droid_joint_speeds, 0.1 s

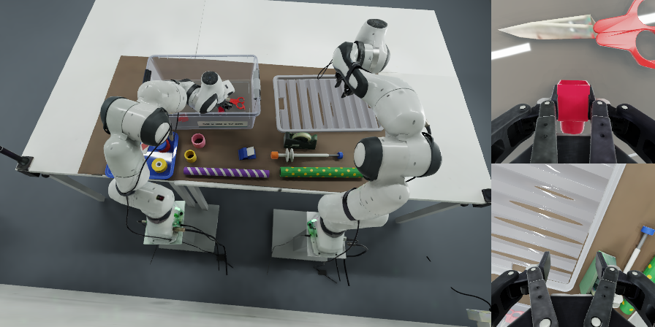R joints -4 -2 3 -107 0 106 67, 556 -397 248, 0 1 -100, -91 -41 0, 59. L joints -16 15 -11 -126 12 156 -22, 573 173 20, 25 -5 -97, -19 -98 0, 32. Camera -240 -4 1171, 39 2 -92, 7 -100 1

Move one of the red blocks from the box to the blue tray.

[0.00, 0.00, 0.00, 0.00, 0.00, 0.00, 0.00, 0.33, 0.00, 0.00, 0.00, -0.01, 0.00, 0.02, 0.00, 1.00]
